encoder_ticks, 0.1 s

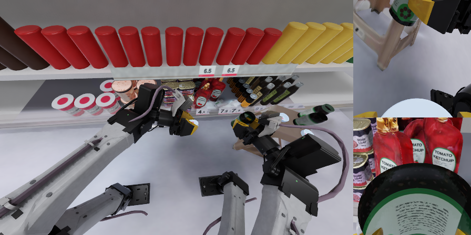R joints -47 34 34 -27 -52 -21, 234 -288 221, 95 15 -27, 15 -99 -2, 42. L joints -31 82 63 -17 62 2, 234 -78 234, -12 -95 -29, -87 -4 49, 46. Camera 77 11 572, 48 -8 -87, -9 -100 4
1512,2436,2436,1744,1451,1812,42,1697,2984,2760,1857,2751,2075,46

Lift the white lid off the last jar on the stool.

1557,2455,2459,1807,1667,1950,32,1682,2996,2774,1919,2779,1921,34
